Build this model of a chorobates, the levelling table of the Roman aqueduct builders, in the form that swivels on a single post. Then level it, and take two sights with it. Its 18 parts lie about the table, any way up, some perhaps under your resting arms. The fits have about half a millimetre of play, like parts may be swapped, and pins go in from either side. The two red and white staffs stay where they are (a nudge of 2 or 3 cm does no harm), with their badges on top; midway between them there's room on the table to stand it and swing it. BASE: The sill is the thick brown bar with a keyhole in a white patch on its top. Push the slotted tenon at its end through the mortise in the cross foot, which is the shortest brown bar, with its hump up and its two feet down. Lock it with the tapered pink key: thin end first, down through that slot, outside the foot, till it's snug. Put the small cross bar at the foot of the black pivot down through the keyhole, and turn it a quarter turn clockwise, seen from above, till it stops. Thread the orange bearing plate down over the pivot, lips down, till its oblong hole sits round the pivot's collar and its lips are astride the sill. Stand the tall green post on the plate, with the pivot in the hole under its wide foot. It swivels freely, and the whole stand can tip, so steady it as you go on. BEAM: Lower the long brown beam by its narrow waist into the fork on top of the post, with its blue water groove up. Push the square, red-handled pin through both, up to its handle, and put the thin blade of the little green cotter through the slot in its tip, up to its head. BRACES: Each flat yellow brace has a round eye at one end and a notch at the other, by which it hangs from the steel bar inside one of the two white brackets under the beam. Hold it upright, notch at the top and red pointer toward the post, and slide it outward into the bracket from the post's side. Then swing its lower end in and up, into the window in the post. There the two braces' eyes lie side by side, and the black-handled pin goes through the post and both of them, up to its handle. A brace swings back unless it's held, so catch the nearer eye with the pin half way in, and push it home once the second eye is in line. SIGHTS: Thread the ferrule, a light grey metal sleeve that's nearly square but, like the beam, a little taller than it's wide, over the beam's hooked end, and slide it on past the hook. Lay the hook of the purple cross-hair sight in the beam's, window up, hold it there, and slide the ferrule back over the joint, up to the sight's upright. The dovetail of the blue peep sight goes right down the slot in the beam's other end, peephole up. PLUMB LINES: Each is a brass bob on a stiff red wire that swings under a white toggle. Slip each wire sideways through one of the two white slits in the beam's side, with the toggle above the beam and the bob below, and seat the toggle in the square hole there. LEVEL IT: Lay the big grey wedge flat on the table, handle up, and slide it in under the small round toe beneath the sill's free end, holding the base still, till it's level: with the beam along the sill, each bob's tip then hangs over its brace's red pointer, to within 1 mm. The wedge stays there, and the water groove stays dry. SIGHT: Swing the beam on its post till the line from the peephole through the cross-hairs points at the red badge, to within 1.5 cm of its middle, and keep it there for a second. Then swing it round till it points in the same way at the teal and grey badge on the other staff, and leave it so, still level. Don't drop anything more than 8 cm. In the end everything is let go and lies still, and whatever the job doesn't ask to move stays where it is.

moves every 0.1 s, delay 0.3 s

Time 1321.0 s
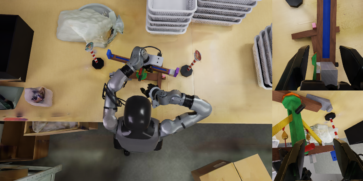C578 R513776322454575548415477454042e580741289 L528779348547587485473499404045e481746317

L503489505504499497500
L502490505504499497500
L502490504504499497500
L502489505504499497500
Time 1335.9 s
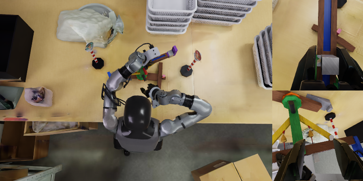C578 R513776322454575548415477454042e580741289 L526779359550583523542499409024e479747318

L496488512503482497500
L495488511503483497500
L495489510503484498500
L496489509503485498500
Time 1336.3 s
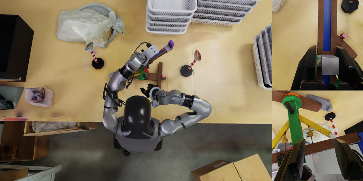C578 R513776322454575548415477454042e580741289 L524779362545583532559499419024e481748317

L496489509503485498500
L496489508503486497500e498496500
L496489508503487497500e496496500
L497489507503488497500
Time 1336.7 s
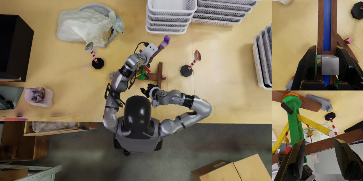C578 R513776322454575548415477454042e580741289 L522779364538583540573500431024e483749317

L498489506503491498500
L499489505503495498500
L500489504503498498500
L501489504503498498500
